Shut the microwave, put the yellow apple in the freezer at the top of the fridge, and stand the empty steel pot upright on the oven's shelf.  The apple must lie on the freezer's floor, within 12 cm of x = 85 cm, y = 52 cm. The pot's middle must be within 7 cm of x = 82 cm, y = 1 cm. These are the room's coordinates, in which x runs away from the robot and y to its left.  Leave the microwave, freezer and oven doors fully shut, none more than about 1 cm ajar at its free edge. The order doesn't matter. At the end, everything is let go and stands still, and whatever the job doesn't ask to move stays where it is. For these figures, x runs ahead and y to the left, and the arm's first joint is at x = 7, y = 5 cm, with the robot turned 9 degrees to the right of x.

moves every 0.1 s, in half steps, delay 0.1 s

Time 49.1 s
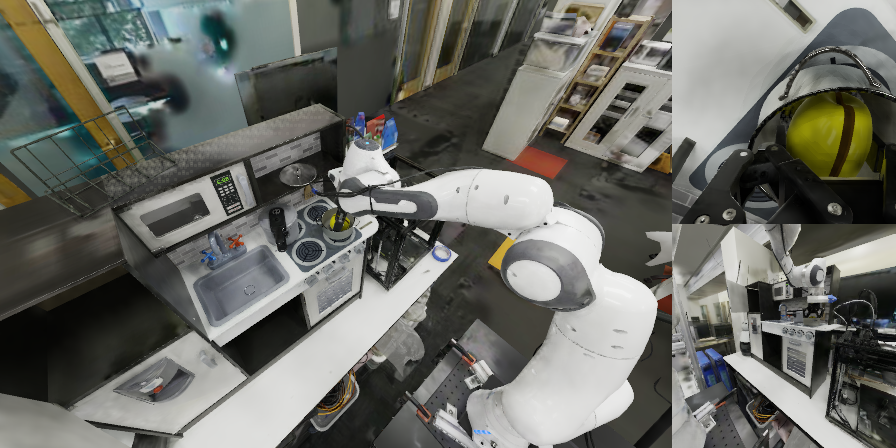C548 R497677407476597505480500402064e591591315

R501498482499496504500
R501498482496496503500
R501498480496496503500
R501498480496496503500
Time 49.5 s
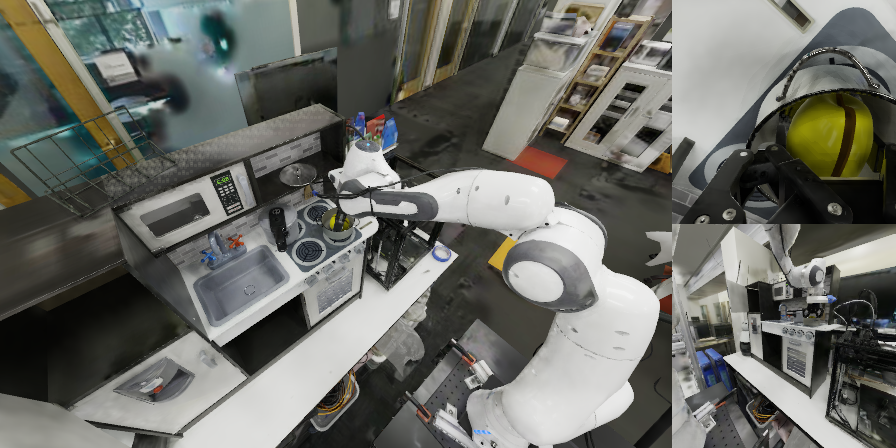C548 R497677407476597506480501402064e591591314

R501498480496496503500
R501498482
R502498488
R501500492
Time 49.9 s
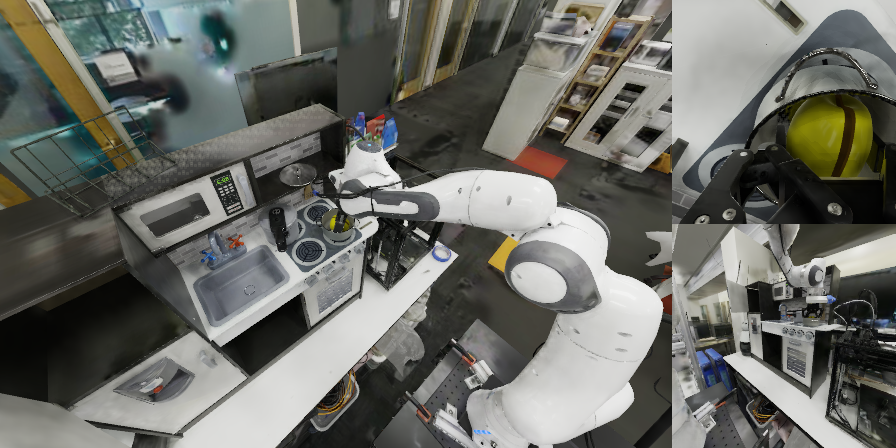C548 R497677406475597505481500402064e592590314

R501500496
hold
hold
hold
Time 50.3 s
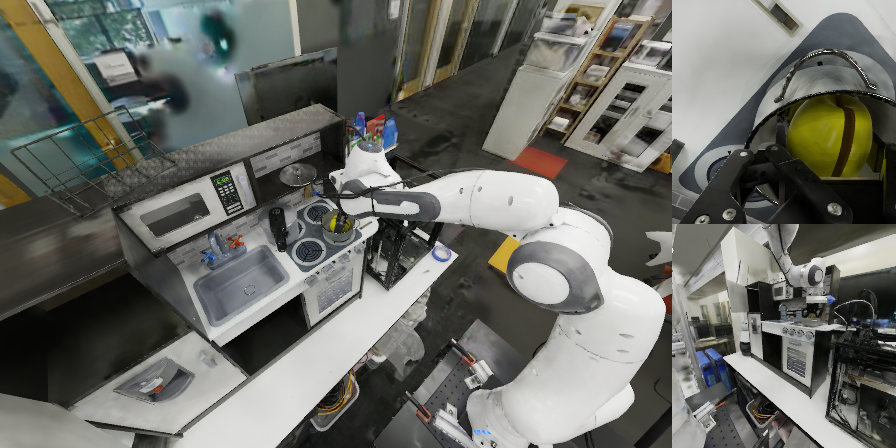C548 R497677405474597504482499402064e592590313

hold
R500500500500500500460
R500500500500500500460
R500498502500500500460
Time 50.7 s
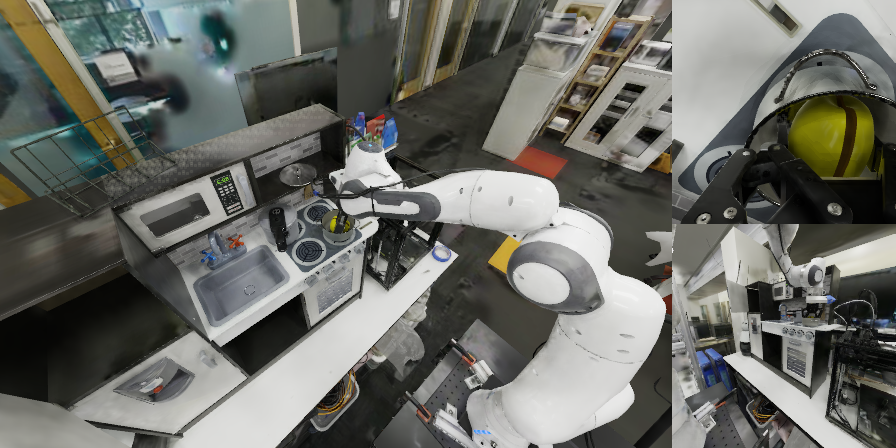C548 R497677405474597504482499402060e592590313

R498500502500500500460
R498500502500500500460
R498500502500500500460
hold
